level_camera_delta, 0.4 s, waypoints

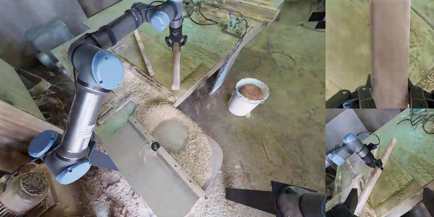R 429 255 424, -56 34 75, 79 50 36, 87. L 31 565 791, 2 99 11, 100 -1 -7, 42. Camera 716, -10 86 50, 99 11 0

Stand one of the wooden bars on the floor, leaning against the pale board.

R500500500500500500500 L626463440528536479478
